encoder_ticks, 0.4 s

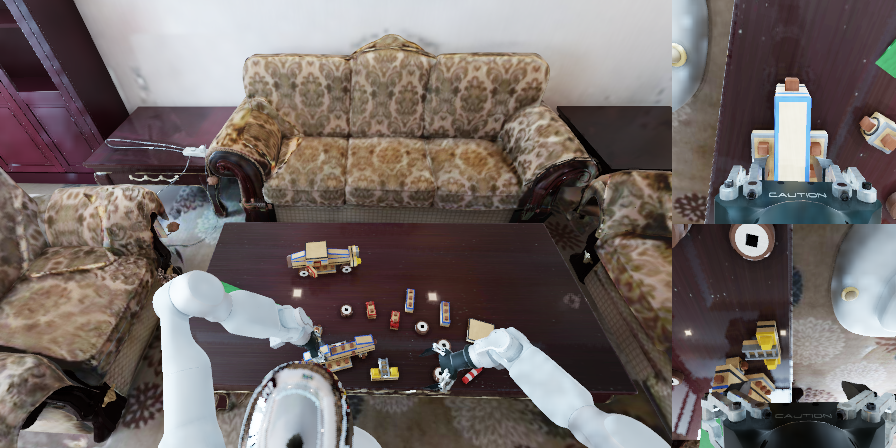R joints 27 8 -85 93 -138 -13 60, 357 -287 150, 1 71 -71, -100 1 0, 100. L joints -48 -73 121 -96 86 -12 -9, 452 28 55, 10 -36 -93, 97 25 1, 49. Camera -81 -59 1262, 70 4 -71, 3 -100 -3
2360,2135,1078,3110,482,1896,2725,100,1498,1216,3424,958,3027,1908,1942,49

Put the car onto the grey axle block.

2360,2135,1078,3110,482,1896,2725,101,1521,1225,3406,969,3042,1899,1945,8
